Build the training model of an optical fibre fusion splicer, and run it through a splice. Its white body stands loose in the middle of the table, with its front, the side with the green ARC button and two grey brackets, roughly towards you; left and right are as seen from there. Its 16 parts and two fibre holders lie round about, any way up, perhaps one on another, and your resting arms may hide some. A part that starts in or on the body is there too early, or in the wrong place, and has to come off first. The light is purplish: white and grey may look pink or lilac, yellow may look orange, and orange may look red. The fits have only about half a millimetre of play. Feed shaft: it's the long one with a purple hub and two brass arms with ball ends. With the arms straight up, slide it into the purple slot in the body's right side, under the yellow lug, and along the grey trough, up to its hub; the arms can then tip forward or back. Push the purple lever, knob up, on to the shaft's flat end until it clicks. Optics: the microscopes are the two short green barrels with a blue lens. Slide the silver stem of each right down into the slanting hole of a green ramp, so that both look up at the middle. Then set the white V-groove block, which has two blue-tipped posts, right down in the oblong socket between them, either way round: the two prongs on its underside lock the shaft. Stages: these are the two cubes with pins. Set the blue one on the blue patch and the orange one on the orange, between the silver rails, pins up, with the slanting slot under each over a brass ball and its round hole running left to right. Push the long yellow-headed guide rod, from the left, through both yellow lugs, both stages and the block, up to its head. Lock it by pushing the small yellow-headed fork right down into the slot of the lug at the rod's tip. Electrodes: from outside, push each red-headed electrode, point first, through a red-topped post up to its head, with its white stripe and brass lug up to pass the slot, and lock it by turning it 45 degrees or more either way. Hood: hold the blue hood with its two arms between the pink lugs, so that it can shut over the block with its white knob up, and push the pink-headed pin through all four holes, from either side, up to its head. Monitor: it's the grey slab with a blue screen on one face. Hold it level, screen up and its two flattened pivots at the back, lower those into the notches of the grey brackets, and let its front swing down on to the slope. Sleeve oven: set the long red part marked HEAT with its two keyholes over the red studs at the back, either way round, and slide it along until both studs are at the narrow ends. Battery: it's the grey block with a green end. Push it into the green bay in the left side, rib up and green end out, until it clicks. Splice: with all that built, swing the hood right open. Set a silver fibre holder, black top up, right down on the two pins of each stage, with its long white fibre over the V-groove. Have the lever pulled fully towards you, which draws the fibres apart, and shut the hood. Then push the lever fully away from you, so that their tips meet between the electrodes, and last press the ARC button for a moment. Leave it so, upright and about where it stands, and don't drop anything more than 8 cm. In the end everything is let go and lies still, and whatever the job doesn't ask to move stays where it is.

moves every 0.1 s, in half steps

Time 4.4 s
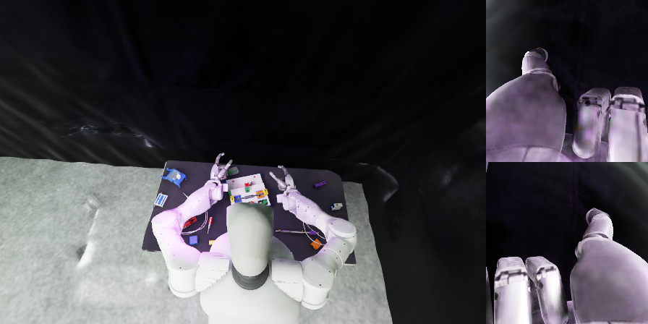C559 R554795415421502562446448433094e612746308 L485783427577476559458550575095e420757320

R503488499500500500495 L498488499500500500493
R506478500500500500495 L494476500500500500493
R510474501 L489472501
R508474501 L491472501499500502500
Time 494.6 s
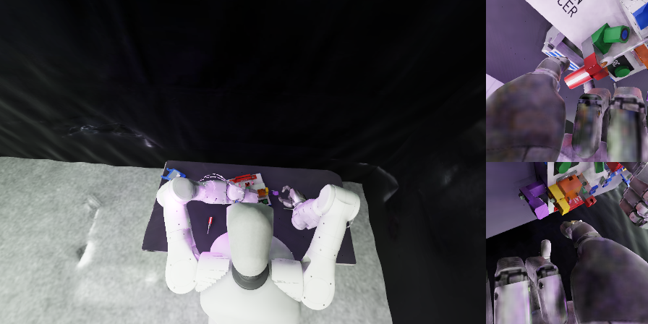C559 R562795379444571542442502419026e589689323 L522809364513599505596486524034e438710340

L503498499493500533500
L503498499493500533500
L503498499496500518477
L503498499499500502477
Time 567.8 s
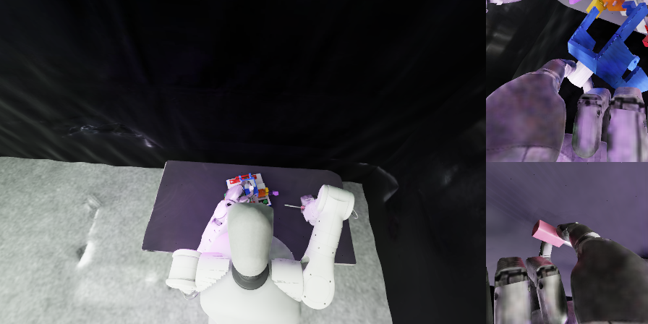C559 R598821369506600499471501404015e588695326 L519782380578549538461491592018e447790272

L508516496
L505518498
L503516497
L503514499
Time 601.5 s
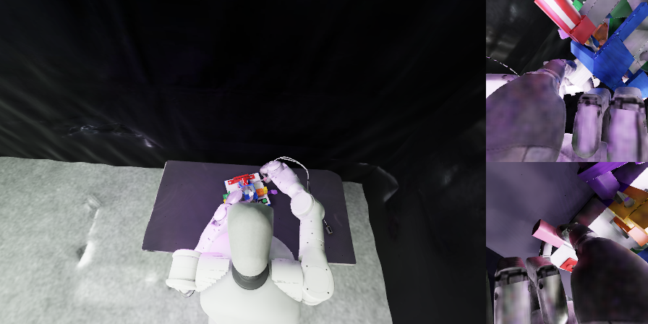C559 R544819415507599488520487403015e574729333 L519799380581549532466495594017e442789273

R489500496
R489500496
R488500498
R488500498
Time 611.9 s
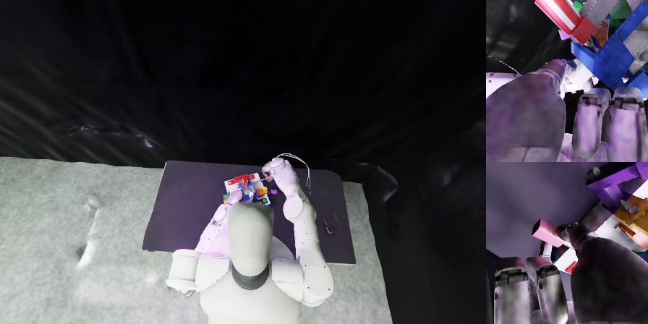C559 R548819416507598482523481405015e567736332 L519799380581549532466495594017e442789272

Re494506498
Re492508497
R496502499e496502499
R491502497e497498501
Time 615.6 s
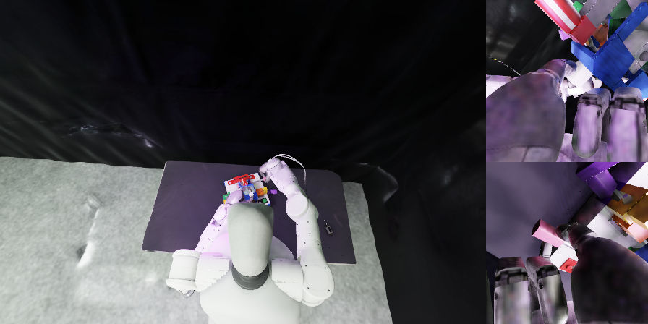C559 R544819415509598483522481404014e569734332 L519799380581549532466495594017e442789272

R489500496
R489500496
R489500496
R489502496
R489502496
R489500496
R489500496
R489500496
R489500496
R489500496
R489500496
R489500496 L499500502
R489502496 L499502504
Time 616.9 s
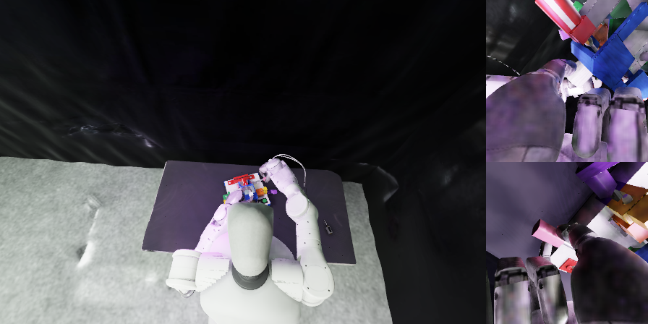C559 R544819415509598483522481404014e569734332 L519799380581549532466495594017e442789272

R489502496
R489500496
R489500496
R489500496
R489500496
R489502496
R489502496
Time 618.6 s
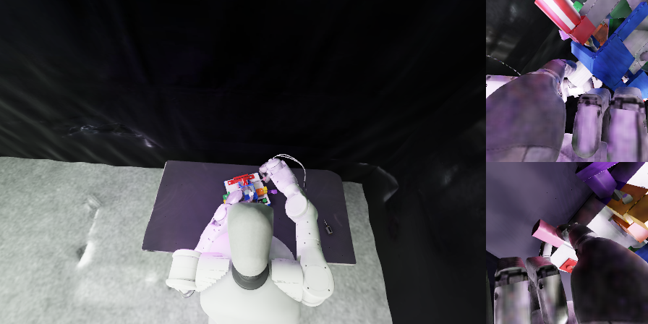C559 R544819416509598483522481404014e569734332 L519799380581549532466495594017e442789273

R489500494
R489500496
R489500496
R489502494
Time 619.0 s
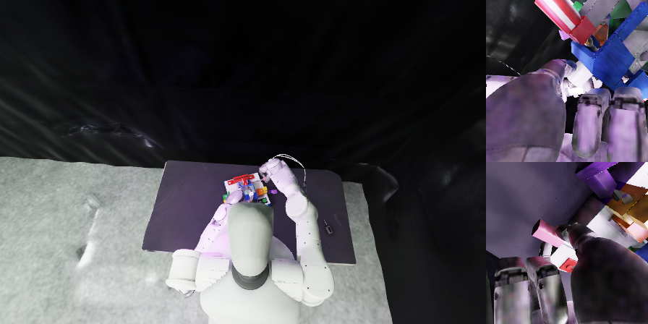C559 R544819415509598483522481404014e569734332 L519799380581549532466495594017e442789273

R489502496
R489500496
R489500494
R489500496
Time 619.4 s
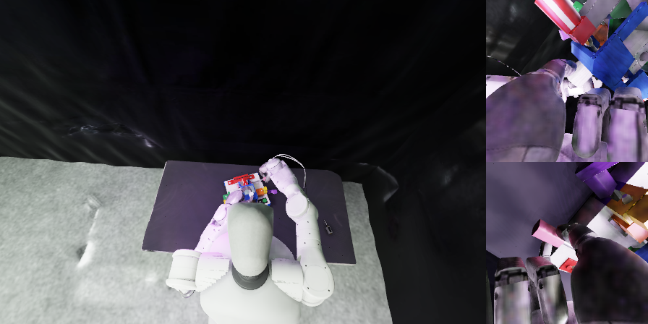C559 R544819415509598483522481404014e569734332 L519799380581549532466495594017e442789273

R489502496
R489502496
R489500496
R489500494
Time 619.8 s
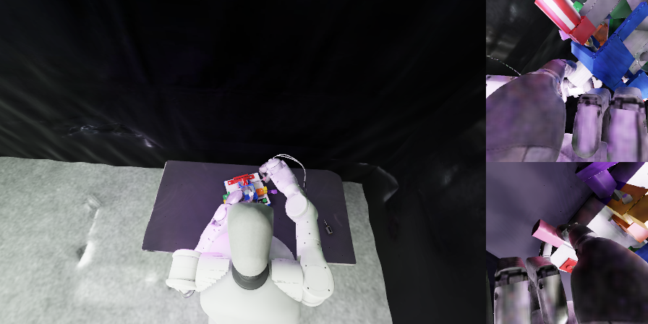C559 R544819415509598483522481404014e569734332 L519799380581549532466495594017e442789273

R489500496 L501500498
R489500496
R489502496
R489502496
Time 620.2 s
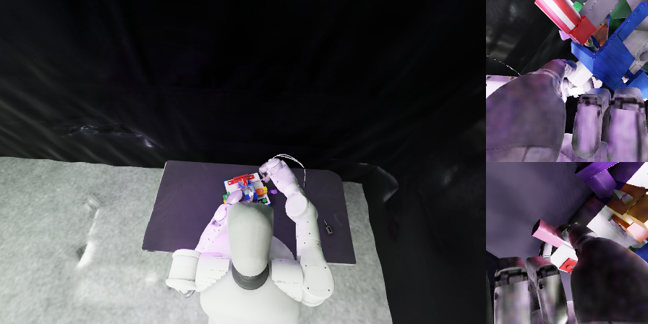C559 R543819415509598483522481404014e569734332 L519799380581549532466495594017e442789272

R489500494
R489500496
R489500496
R489502496
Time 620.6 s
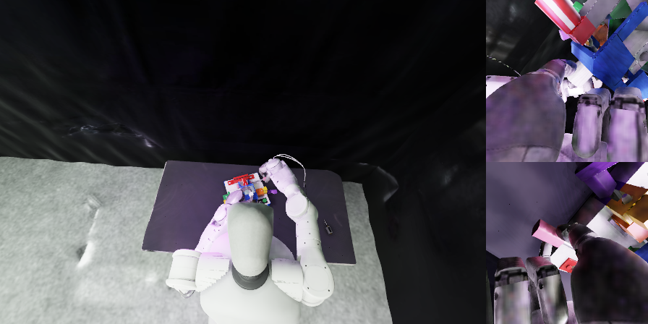C559 R543819415509598483522481404014e569734332 L519799380581549532466495594017e442789272

R489502496
R489500494
R489500496
R489500496
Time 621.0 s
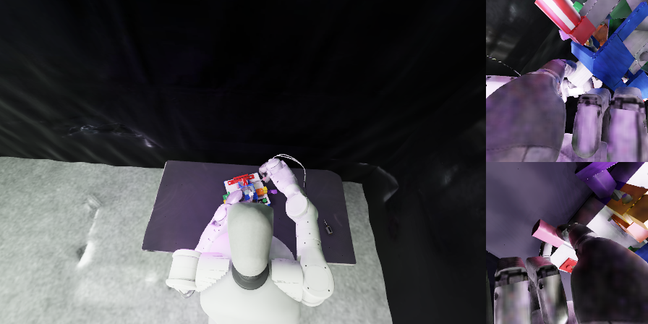C559 R543819415509598483522481404014e569734332 L519799380581549532466495594017e442789272

R489502494
R489502496
R489500496
R489500496
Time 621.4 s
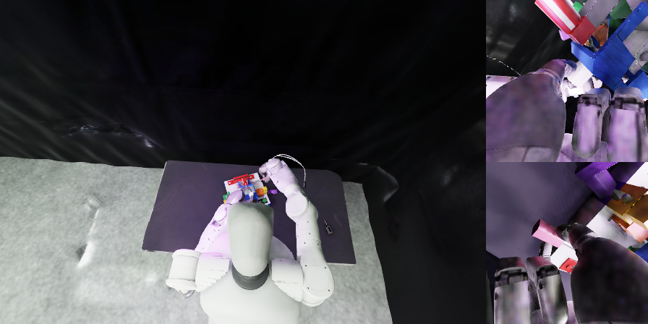C559 R543819415509598483522481404014e569734332 L519799380581549532466495594017e442789272

R491500497 L500498500
R489502494 L499494502
R489500496 L499496502
R491500497
R491502495
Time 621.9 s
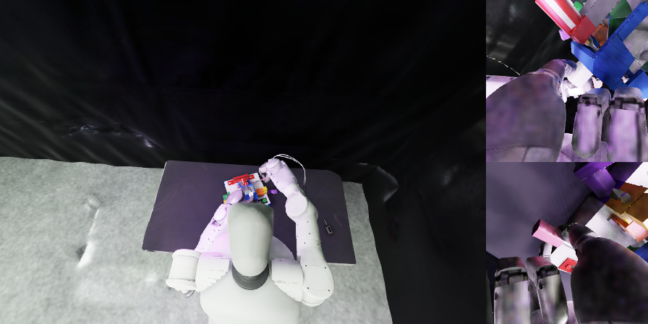C559 R543819415508598483522481404014e569734332 L519799380581549532466495594017e442789272

R492500497
R492500497
R493500496
R494500498
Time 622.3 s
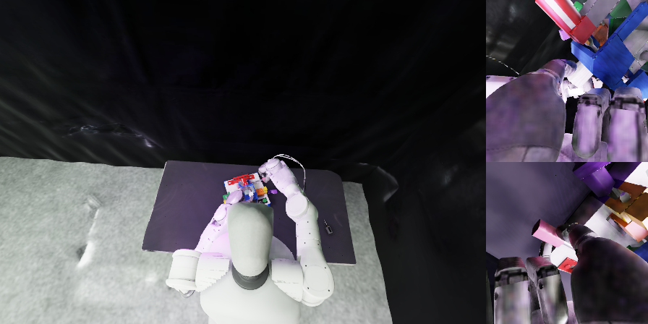C559 R542819415508598483522481404014e569734332 L519799380581549532466495594017e442789272

R494500498
R494500498
R494500498
R495500496
R496500499
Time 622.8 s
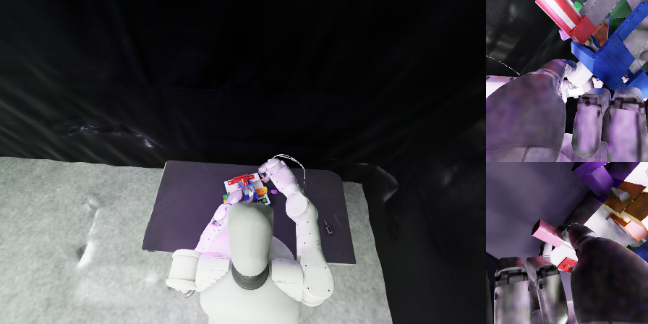C559 R542819415508598482522481404014e569734332 L519799380581549532466495594017e442789272

R496500499
R494502498
R496500499
R496500499
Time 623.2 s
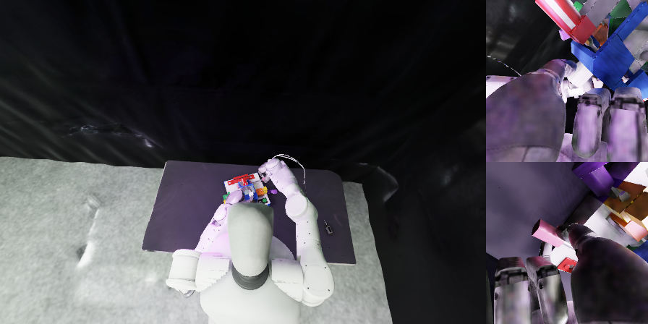C559 R542819415508598482522481404014e569734332 L519799380581549532466495594017e442789272

R496500499
R485500495
R473500491
R468500489
R462500487
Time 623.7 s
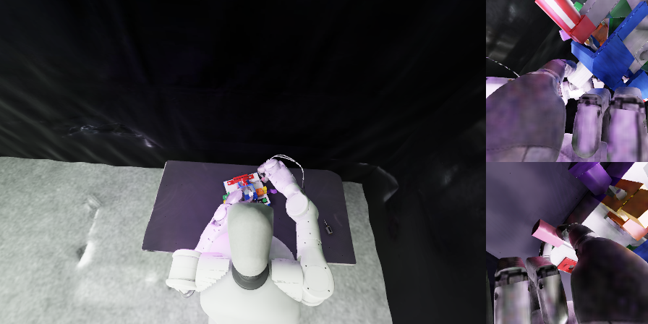C559 R541819415510598483521482404014e569733332 L519799380581549532466495594017e442789272

R466500488496498505500
R464502488496498505500
R458502486498496506500
R459502484497496508500
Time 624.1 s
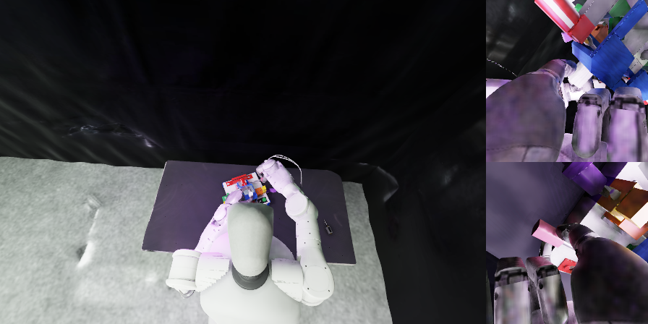C559 R539819415512598484520482404014e568732332 L519799380581549532466495594017e442789272

R457502483495496509500
R453502482495498509500 L503496499
R450502479496498507500 L503498499
R448502478496496507500
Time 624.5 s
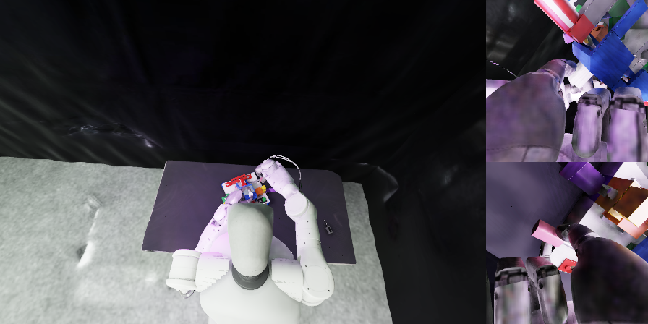C559 R538819415512598484519482404014e568732332 L519799380581549532465495594017e442789272

R451502477495496509500 L503496499
R450502474495496509500e504504499 L504496499
R447500476495496509500e504504499 L504498501
R448502474495496509500 L504498501
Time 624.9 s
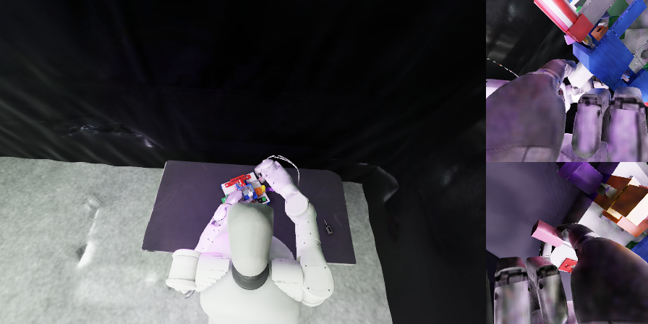C559 R537819415512598485520483404014e568734332 L519799380581549532466495594017e442789272

R446502471495496509500 L504496501
R445502471495496509500 L504496501
R441502469495496509500 L504498501
R441500469496496507500 L504498501
R438500470496496507500 L504496501
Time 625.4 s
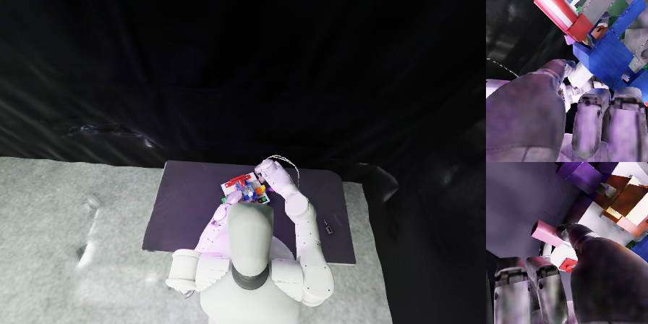C559 R537819415512598485519483403014e568734332 L519799380581549532466495594017e442789272

R437502468493496508500 L504496501
R438502466493496508500 L504498501
R434502465495494509500 L504498501
R432502464495494509500 L504498501
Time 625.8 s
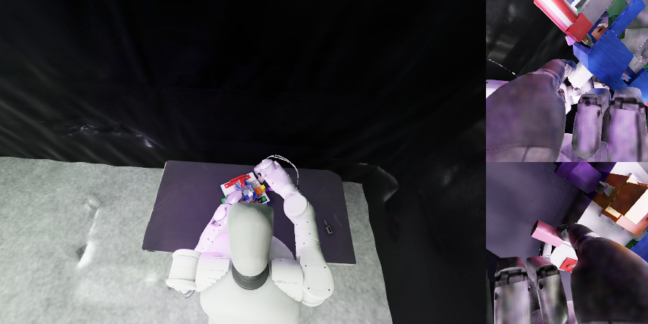C559 R536819415512598485520483403014e567734332 L519799380581549532466495594018e442789272

R433500462493496508500 L504496501
R431500462493496508500 L504496499
R429500461495496509500e513496500 L504498499
R428500458495494509500e516494501 L504498501
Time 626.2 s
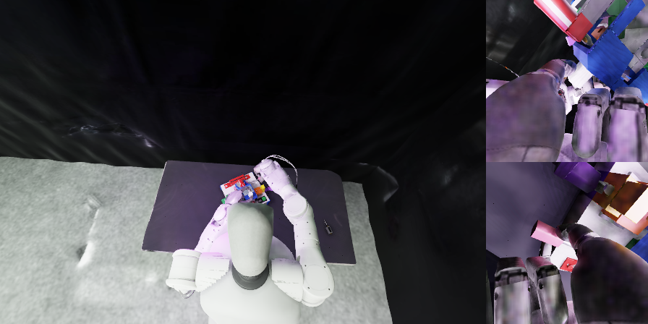C559 R535819415512598484519482403014e566735332 L519799380581549532466495594018e442789272

R431500462495496509500 L504498501
R433500460493496508500 L504498501
R433500460494496506500 L504498501
R433500460496494507500 L504496499
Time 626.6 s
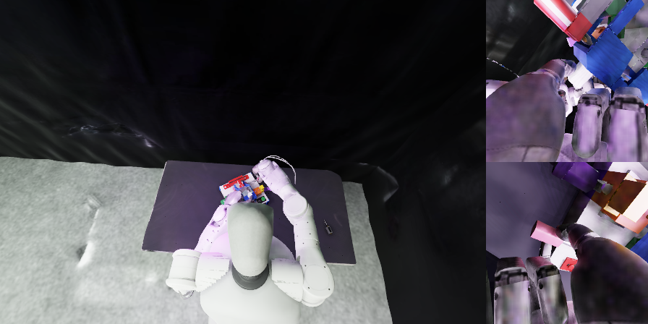C559 R533819415512598485520483403014e566735332 L517799379580550533465495594018e441789271

R445500462495494509500 L513496506e507502511
R456500468493496508500 L521496513e513502519
R470500477493498508500 L530496523503506497500e519504530
R479500487496498507500 L540496533503506497500e526506541
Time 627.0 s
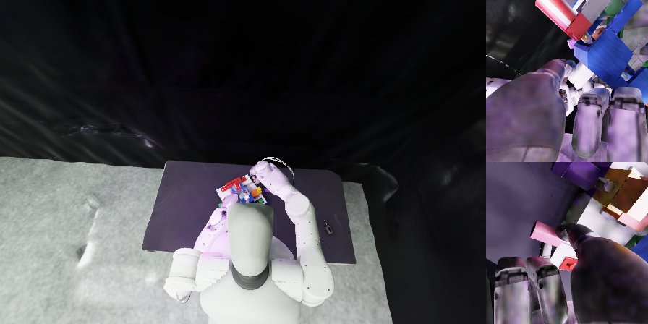C559 R527819411509598483522481404014e568734332 L512799373580550533464496593018e437788265

R479502488496498505500 L551500543503506497500e535510552
R494498500 L565500558506508496500e547514567
R496498501 L578500569506510494500e556520583
L592496578509512492500e566524592
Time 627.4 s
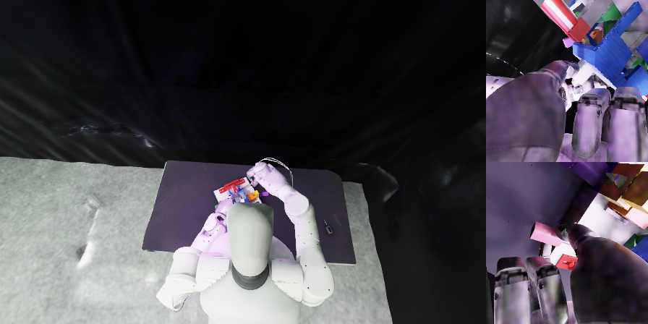C559 R524820408508598481524479405014e567734332 L505798367578553535461497592013e433786260

R504498508 L610502599510514491500e580534614
R502498505 L616504605509514492500e585538622
R494500494 L604504590506512494500e579532609
R500500500500500500500 L555488548505506498500
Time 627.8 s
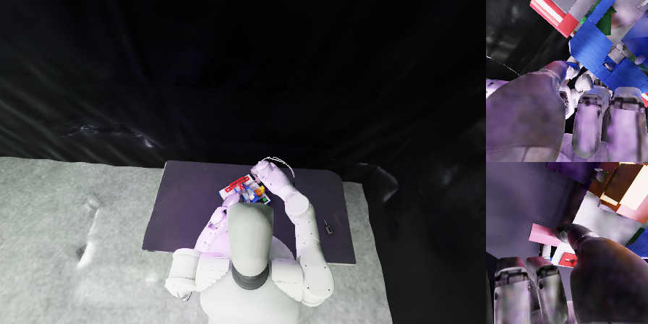C559 R531819414513598487519484403013e567734332 L514799374581549531466496594009e439788268

R500500500500500500500 L530488536
R514500503 L548498557
R510500501 L524490534
L536492550
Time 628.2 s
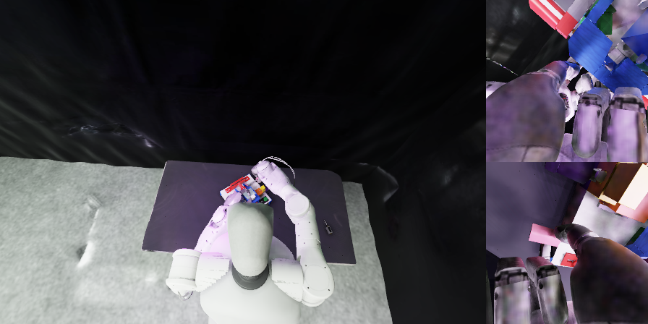C559 R532819414513598487519485403013e568734332 L518800377582549530468496595009e440789270

L521486524e520504522
R496502494 L508492520
R492502493 L507490530e516504522
R492502493 L501492511
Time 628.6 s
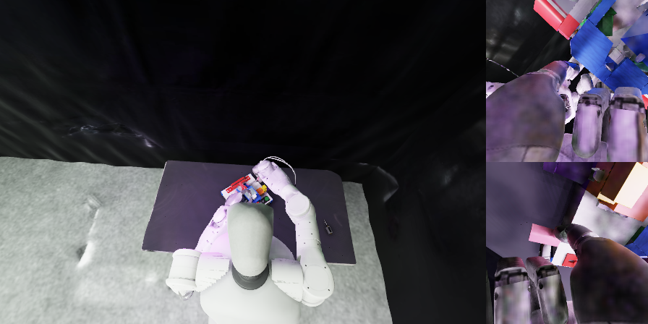C559 R534819415514598488519485403013e568734332 L519799377582549529468496595009e441789270

R490502492 L500490523e507502515
R492502493 L496494511
R490502492 L496490524504494499500e506502513
R490502492 L496492511
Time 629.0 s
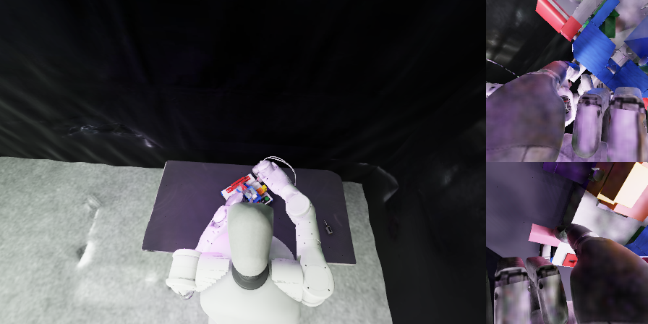C559 R534819415514598488519485403013e568734332 L520799376582549529469496595009e441789270

R490502492 L493486527504494499500e506502515
R490502492 L494494513
R490502492 L500500500500500500500
R490504492 L500500500
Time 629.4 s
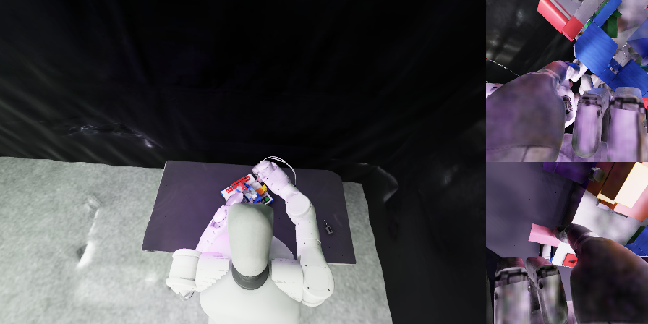C559 R534819415514598487519485403013e568734332 L521799375583549528470497595009e441789270

R491502495 L498512506
R490502492 L497510503
R490502492 L496504501
R491502495 L494504500
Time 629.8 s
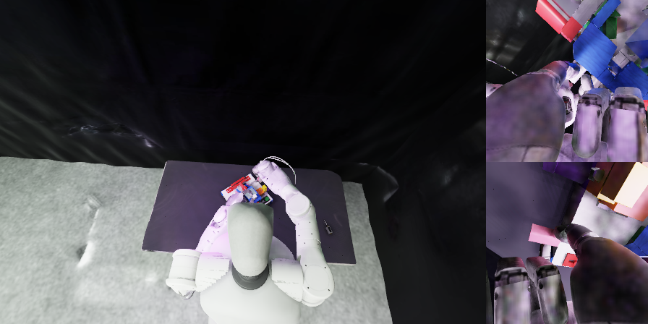C559 R534819415514598487519485403013e568734332 L521800376583548528470497595009e441789270

R491502495 L494514500
R490502492 L495512502
R490502492 L495508502
R491502495 L495508502
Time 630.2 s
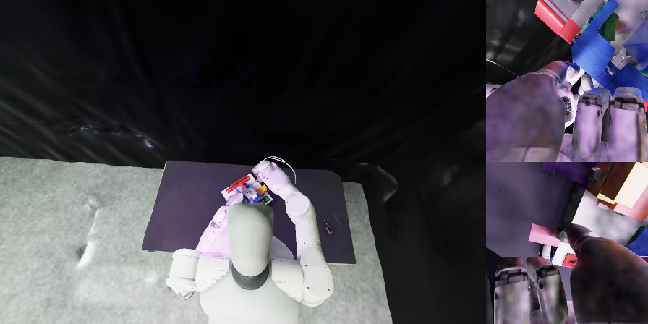C559 R534819415514598487519485403013e568734332 L521800376583548528470496595009e441789270

R491502495 L495508502
R490502492 L495508502
R490502492 L495508502
R491502495 L496508501
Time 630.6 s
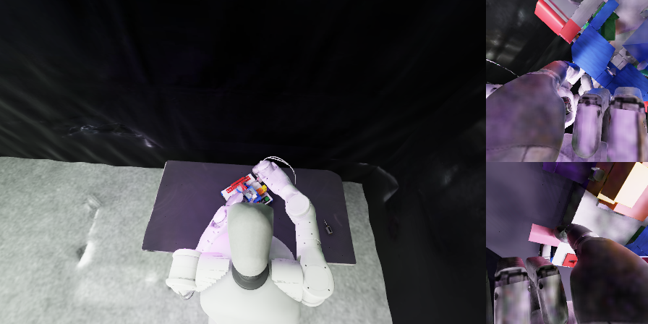C559 R534819415514598487519485403013e568734332 L521800376583548528471496595009e441789270

R491502495 L496508501
R490502492 L495508502
R490502492 L495508502
R491502495 L495508502
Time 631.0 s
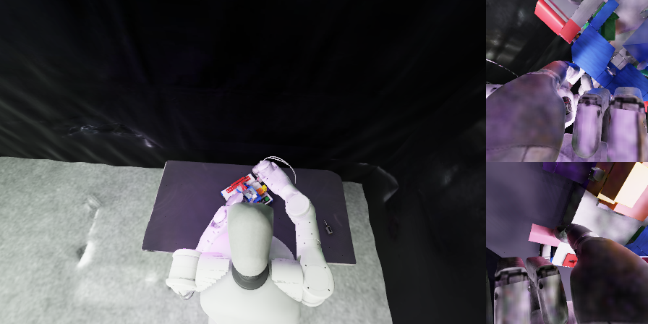C559 R534819415514598487519485403013e568734332 L521800376583548528470496595009e441789270

R491502495 L495508502
R490502492 L496508501
R490502492 L496508501
R491502495 L495508502
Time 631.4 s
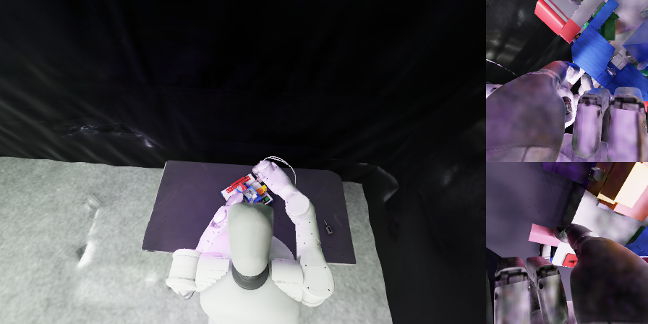C559 R534819415514598487519485403013e568734332 L521800376583548528470496595009e441789270

R491502495 L495508502
R490502492 L496508501
R490502492 L496508501
R491502495 L495508502
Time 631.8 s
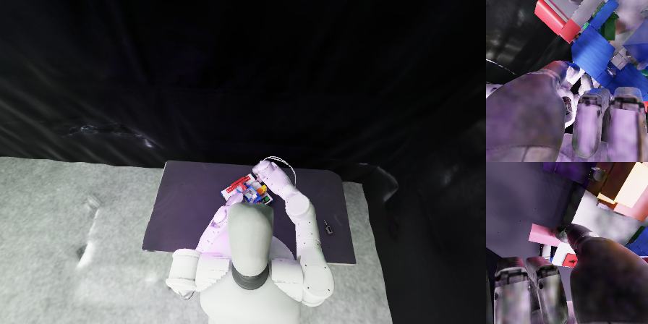C559 R534819415514598487519485403013e568734332 L521800376583548528470496595010e441789270

R491502495 L495508502
R490502492 L496508501
R490502492 L496508501
R491502495 L495508502
